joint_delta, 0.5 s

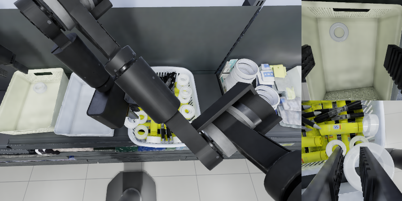R joints -44 99 49 -84 14 143 141, 410 -139 168, -11 -36 -93, -99 16 5, 16. L joints -127 -78 134 -103 -35 106 -56, 576 281 156, 17 -14 -98, 5 -99 15, 73. Camera 256 -177 554, 45 -3 -89, -3 -100 2

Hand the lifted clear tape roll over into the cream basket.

R444463693408648391459484 L591457296451296386579499
